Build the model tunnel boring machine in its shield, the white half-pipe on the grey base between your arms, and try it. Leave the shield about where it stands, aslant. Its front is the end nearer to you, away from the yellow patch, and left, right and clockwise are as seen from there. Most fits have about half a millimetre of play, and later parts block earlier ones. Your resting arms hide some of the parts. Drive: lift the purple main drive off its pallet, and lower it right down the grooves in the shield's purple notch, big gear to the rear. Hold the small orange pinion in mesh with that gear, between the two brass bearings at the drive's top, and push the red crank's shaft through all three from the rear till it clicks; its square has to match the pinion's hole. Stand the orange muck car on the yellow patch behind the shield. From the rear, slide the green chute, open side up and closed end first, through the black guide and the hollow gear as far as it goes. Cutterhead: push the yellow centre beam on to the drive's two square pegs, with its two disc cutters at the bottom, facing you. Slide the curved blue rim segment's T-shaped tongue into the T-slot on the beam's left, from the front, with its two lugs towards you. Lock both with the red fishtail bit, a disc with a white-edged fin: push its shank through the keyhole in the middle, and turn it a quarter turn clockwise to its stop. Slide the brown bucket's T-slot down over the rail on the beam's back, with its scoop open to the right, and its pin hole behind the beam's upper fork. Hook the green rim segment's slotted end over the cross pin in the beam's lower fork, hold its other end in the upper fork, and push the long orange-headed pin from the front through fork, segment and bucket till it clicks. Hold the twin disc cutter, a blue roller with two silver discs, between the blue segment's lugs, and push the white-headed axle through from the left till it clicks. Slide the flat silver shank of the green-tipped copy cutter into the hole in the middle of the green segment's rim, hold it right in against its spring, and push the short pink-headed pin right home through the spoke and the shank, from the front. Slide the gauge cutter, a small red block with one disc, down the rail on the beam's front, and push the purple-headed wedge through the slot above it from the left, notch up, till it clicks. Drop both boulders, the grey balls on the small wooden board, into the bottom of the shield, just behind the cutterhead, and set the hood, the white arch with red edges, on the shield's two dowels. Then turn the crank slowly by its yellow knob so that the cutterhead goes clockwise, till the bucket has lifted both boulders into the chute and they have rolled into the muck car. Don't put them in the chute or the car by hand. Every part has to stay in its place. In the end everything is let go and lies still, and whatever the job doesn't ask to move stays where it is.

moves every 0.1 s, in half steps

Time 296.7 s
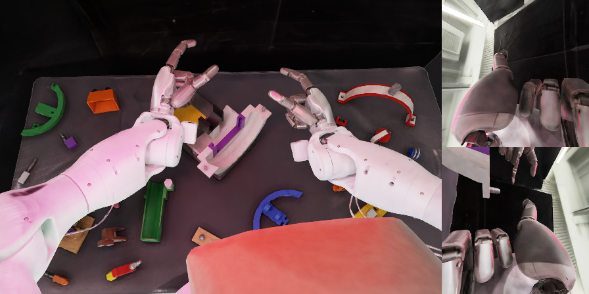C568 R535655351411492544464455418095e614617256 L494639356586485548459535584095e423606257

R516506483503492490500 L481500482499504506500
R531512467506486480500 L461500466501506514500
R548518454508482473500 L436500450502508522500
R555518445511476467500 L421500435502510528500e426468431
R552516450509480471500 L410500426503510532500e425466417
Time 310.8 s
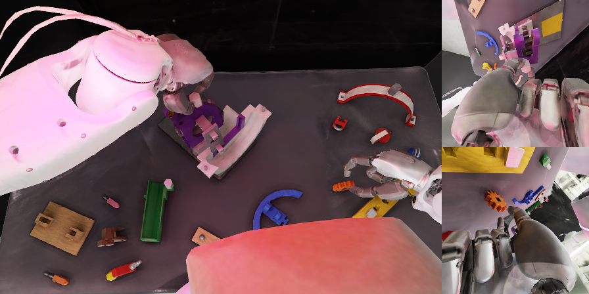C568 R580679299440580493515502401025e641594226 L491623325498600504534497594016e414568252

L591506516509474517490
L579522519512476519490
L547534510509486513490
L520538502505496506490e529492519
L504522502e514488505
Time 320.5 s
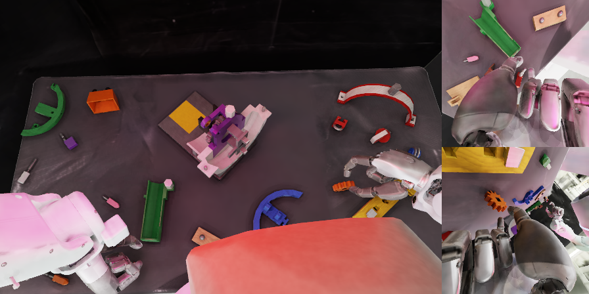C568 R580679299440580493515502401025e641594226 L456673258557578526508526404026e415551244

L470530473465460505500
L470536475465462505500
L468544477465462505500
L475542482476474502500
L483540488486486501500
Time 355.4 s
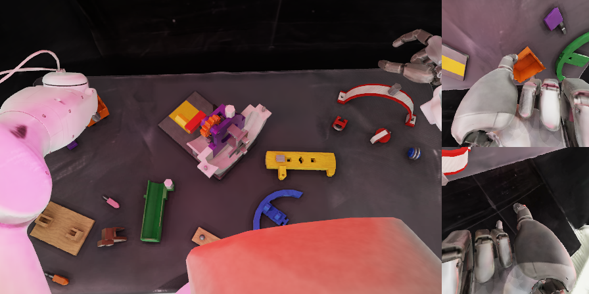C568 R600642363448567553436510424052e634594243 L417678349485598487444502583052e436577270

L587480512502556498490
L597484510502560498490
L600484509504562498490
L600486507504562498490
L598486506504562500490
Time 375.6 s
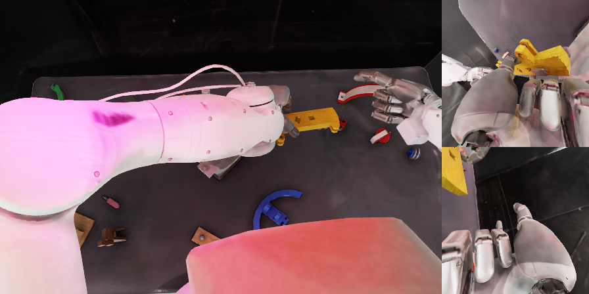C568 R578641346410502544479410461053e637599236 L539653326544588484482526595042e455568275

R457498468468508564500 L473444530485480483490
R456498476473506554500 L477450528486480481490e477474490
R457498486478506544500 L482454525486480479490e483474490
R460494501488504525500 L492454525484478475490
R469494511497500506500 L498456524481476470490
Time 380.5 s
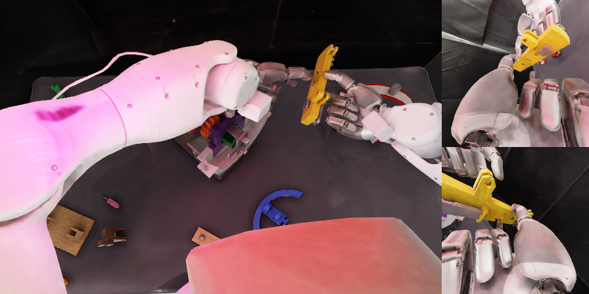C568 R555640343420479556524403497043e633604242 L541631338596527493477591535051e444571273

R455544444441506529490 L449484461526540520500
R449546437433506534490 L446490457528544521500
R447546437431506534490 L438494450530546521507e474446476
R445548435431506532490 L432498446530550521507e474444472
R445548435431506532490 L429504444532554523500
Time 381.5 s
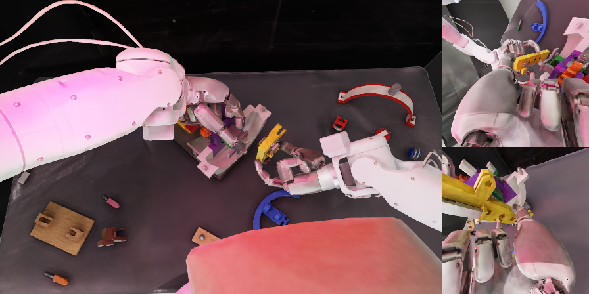C568 R527664312430520569568489572043e627614244 L506635309543575450511551585057e429553259

R452518494471502514490 L440524457517542517500
R460508517490500503490 L439528461517540517500
R477500512 L441530467515538517500
R494500501e497488512 L442530469513536517500
Re503484510 L436534468512538519500
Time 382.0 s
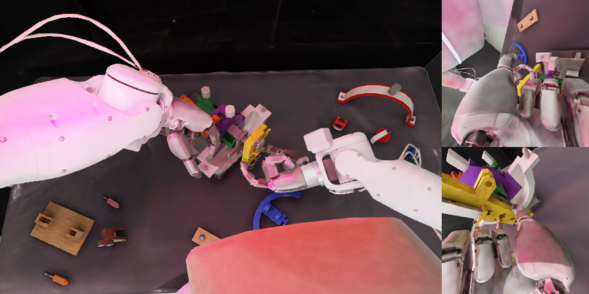C568 R520666313429524567568499573043e622616248 L489643300509587451536543583057e425550255

L430540470514542519500
L426544472512546521500
L422548469510548523500
L418554471510550523500
L412558472508552525500
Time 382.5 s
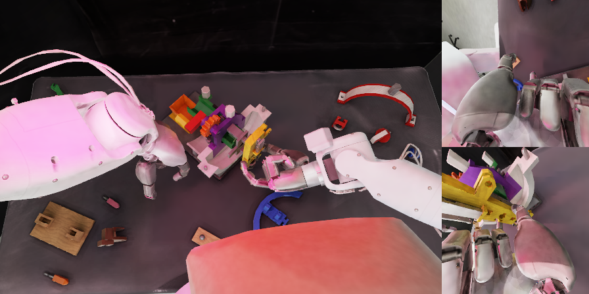C568 R520666313429524567568499573043e622616249 L467657292470589467561545565057e425549254

L410562472506552527500
Re501486508 L412564472504552524500
Re501486510 L414564470502552522500
L416566469500550522500
L431562468500544518500
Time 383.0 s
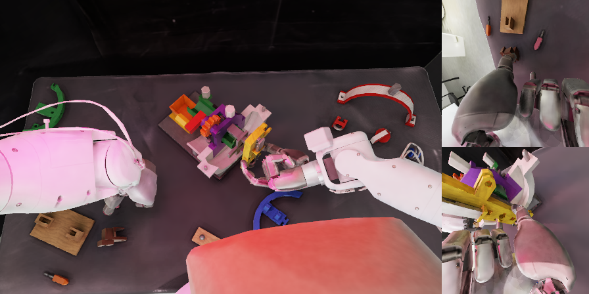C568 R520665313429523567569499573043e622614250 L443674285440580493574559534057e429552259

L443556465501536514500
L465544465499522508500
L483532466500512504500
L494516481
L499504494
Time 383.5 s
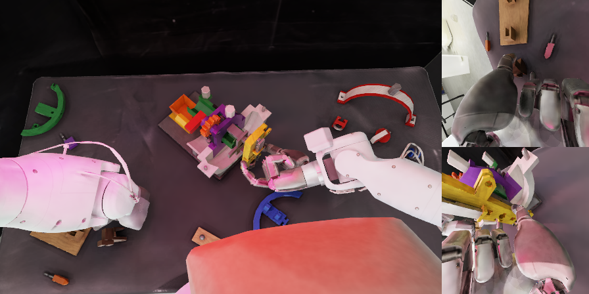C568 R520665313429524567568499573043e622614250 L436683279435576503575563522057e430556262

hold
hold
R498498502
R496498504
R496500504
R496500504
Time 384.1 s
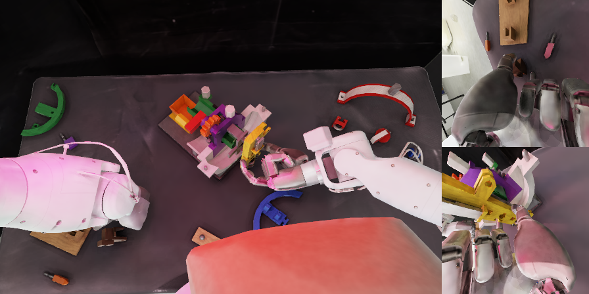C568 R520665314430524567569499573043e622614250 L436683279435576503575563522057e430556262

R494500503
R494500503
R494500505
R494500505
R496500504
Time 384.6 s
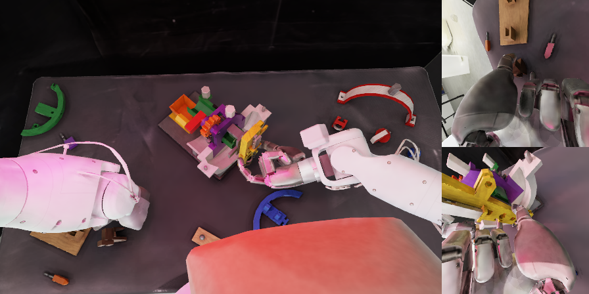C568 R519665315429524567569499573043e620614252 L436683279435576503575563522057e430556262

R496500504e495490512
R494500505e495488512
R494500505
R494500505
R495500506
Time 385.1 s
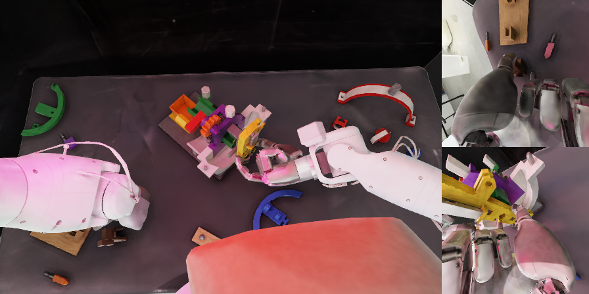C568 R517665317429524567569499573043e619613254 L436683279435576503575563522057e430556262

R496500504
R496500502
hold
R500500500
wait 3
R500500500500500500514
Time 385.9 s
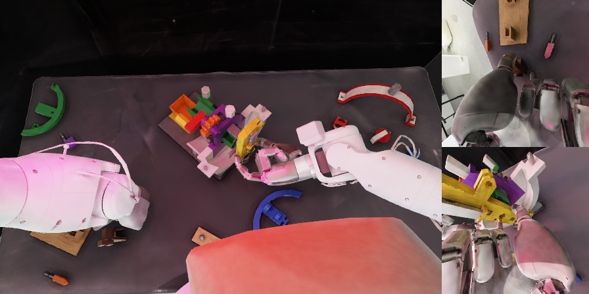C568 R517665317429524567568499573044e619613254 L436683279435576503575563522057e430556262

hold
R500498500500500500509
R500496500
R513494487
R528492474
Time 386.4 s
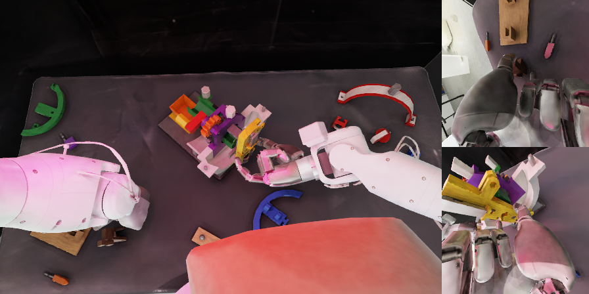C568 R519664315429523567568499573052e621612252 L436683279435576503575563522057e430556262

R533494467518494498500
R532496459535488495500
R521502462547482490500
R511504469559478487500
R505504470563476489500
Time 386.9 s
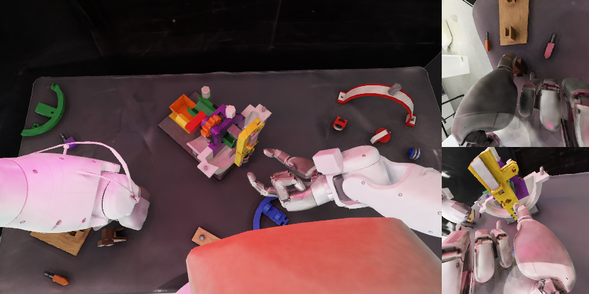C568 R524663306420502560555461574052e628610246 L436683279435576503575563522057e430556262

R503506470563472487500
R500506472565470488500
R498504476565468488500
R498506476565468488495
R498506480565468490495
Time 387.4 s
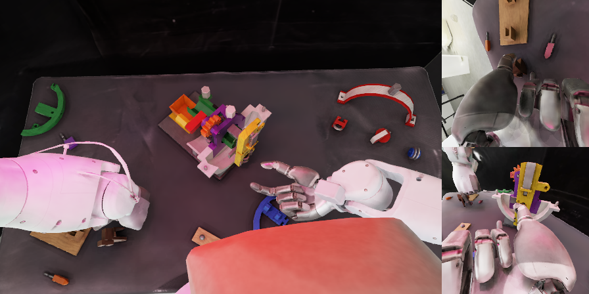C568 R524665299405483528529416546051e628608246 L436683279435576503575563522057e430556262

R498506482565466490494e494482518
R498506482565464490500e492480521
R498504482563464491494
R498506482561464491500
R500508482559462491495
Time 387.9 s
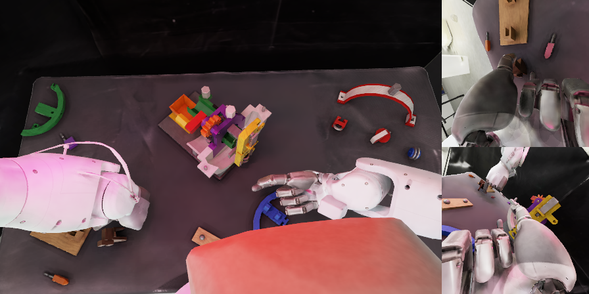C568 R523667293402488483513401495040e627605250 L436683279435576503575563522057e430556262

R500508482557462493500
R499510484555464495495
R497510484553462495500
R497508484555460495492
R499508484557458495493
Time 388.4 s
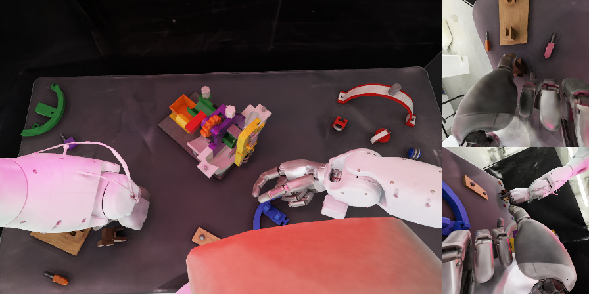C568 R523669288416513448518416449027e624603254 L436683279435576503575563522057e430556262

R499510484556456497500
R499510486556454497500
R499510486556452497500
R501510488556450499500
R501512488554448499500
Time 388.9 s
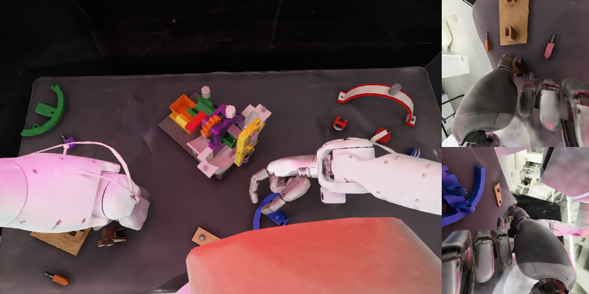C568 R524673284446549432547450427026e620601259 L436683279435576503575563522058e430556262

R501512488552448499500
R503514488552448499500
R503516488552446501500
R501516488550444500500
R501518488550444500500
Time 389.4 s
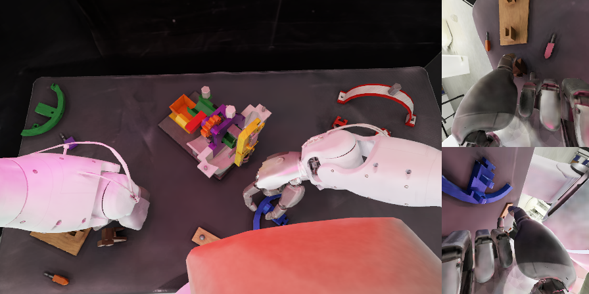C568 R525677281480581446582484445026e614596264 L436683279435576503575563522058e430556262

R501520490548444504500
R499522490546444504500
R499526490540450503500
R499528492532456503500
R495532494522472502500e470492519
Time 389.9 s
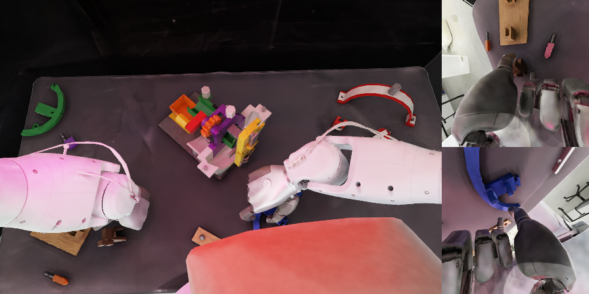C568 R525685279496596474599500484026e608593269 L436683279435576503575563522058e430556262

R492534495512486501500e470496518
R496520498506492501500
R498506500
hold
hold
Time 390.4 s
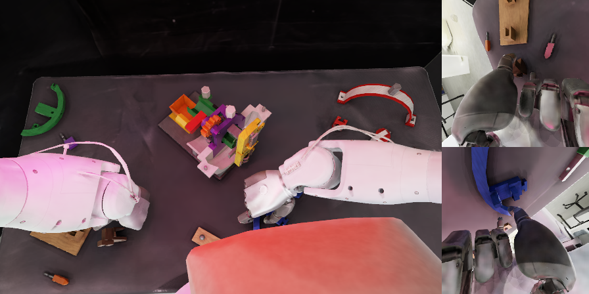C568 R524688279497597478599501489026e605593271 L436683279435576503575563522058e430556262

hold
R498504498
R498506498
R498506500
R498508500
R498506500e487490509
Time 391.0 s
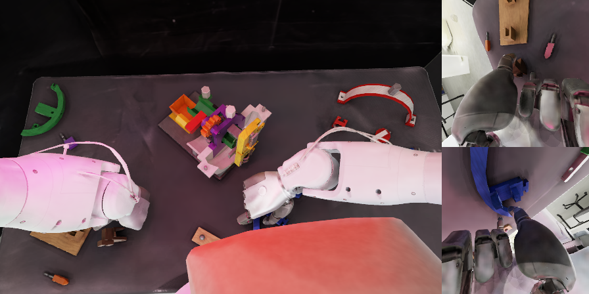C568 R524690278497597478599501490026e604594271 L436683279435576503575563522058e430556262

R498506500e485486509
R498504502
R498506500
R498506500
R498506500
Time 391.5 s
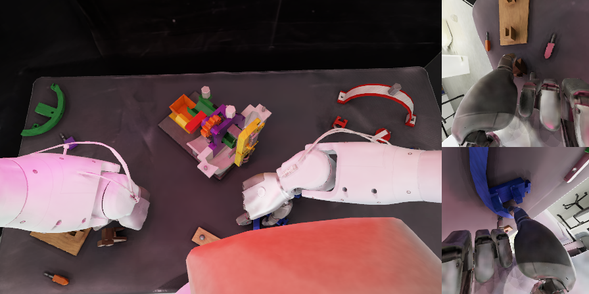C568 R523691278497597478599501490026e602593272 L436683279435576503575563522058e430556262

R498508500e485492507
R498506500e483488509
R498502502
R500504500
R500502500500502500490
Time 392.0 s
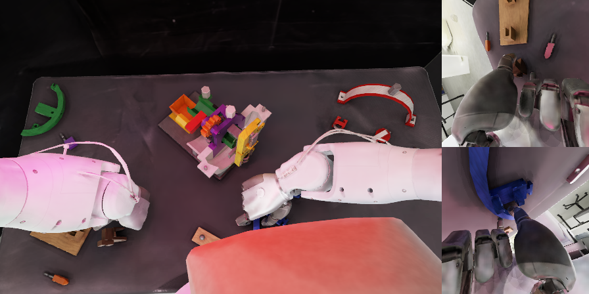C568 R523692278497597478599501490023e599591273 L436683279435576503575563522058e430556262

R500502498498502500490
R500502498498500500491
R500502498500500500495e490488505
R500500498500500500495e487484507
R500498498500500500495
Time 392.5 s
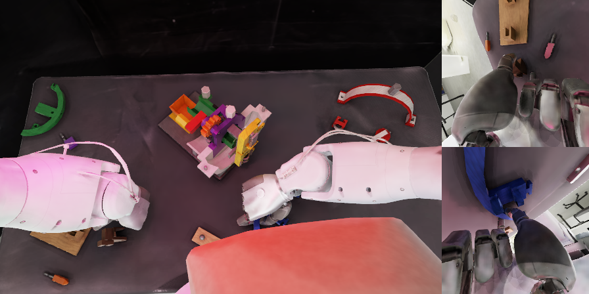C568 R523693278497597477599501489013e598590274 L436683279435576503575563522058e430556262

hold
hold
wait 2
R500480502496506500490
R500460502492510501490
R498458504480524500490
